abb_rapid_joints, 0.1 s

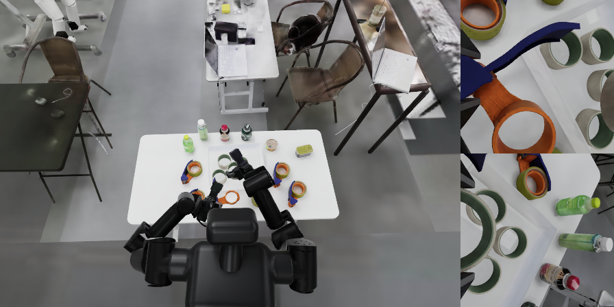R joints -27 -2 29 -109 3 85 20, 519 4 216, 53 41 -74, 63 -78 2, 87. L joints -13 33 -34 -122 93 68 70, 349 101 137, 44 -13 -89, -39 -92 -6, 44. Camera -100 -17 1474, 49 3 -87, 3 -100 -2
T_ROB_R: MoveAbsJ [-26.9,-2.4,29.1,-109.0,2.9,85.1,20.2], vmax, fine, tool0;
T_ROB_R: g_MoveTo 86.5;
T_ROB_L: MoveAbsJ [-13.2,33.4,-33.8,-121.6,93.1,68.4,69.9], vmax, fine, tool0;
T_ROB_L: g_MoveTo 43.7;

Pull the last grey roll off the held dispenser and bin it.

T_ROB_R: MoveAbsJ [-30.2,0.8,26.5,-99.9,-9.2,85.8,4.7], vmax, fine, tool0;
T_ROB_R: g_MoveTo 45.6;
T_ROB_L: g_MoveTo 0.0;
